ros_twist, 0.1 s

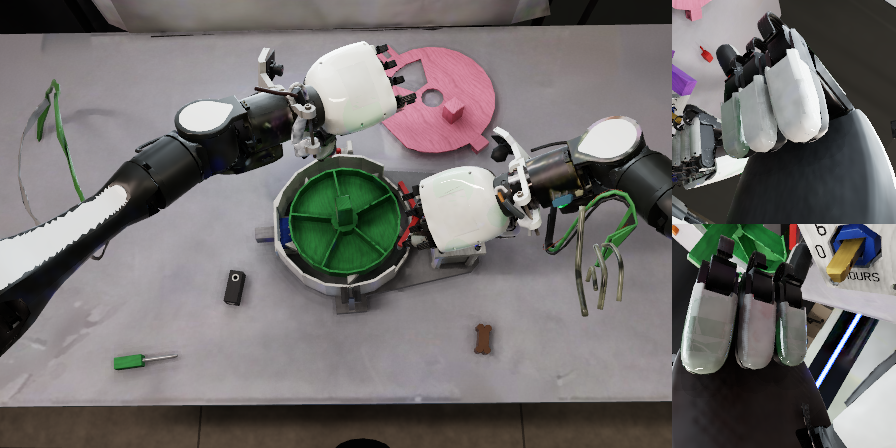R 414 -134 81, -17 -1 -99, 8 -100 0, 77, tips 30 123 74, 33 22 84, 25 72 2, 41 69 -11, 56 66 -23. L 537 -9 153, -11 -35 -93, 43 -86 27, 79, tips 24 -127 76, 29 -24 86, 11 -76 7, 25 -76 -5, 41 -76 -18. Camera 149 -4 856, 33 4 -94, 1 -100 -3

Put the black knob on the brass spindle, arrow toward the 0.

right_twist: {linear: {x: 0.000, y: 0.004, z: 0.080}, angular: {x: 0.00, y: 0.00, z: 0.00}}
right_gripper: {position: 0.084}
right_thumb: {thumb_x: 0.000, thumb_y: 0.000, thumb_z: 0.000}
right_index: {index_x: 0.000, index_y: 0.000, index_z: 0.000}
right_middle: {middle_x: 0.000, middle_y: 0.000, middle_z: 0.000}
right_ring: {ring_x: 0.000, ring_y: 0.000, ring_z: 0.000}
right_little: {little_x: 0.000, little_y: 0.000, little_z: 0.000}
left_twist: {linear: {x: 0.000, y: 0.000, z: 0.000}, angular: {x: 0.00, y: 0.00, z: 0.00}}
left_gripper: {position: 0.078}
left_thumb: {thumb_x: 0.000, thumb_y: 0.000, thumb_z: 0.000}
left_index: {index_x: 0.000, index_y: 0.000, index_z: 0.000}
left_middle: {middle_x: 0.000, middle_y: 0.000, middle_z: 0.000}
left_ring: {ring_x: 0.000, ring_y: 0.000, ring_z: 0.000}
left_little: {little_x: 0.000, little_y: 0.000, little_z: 0.000}
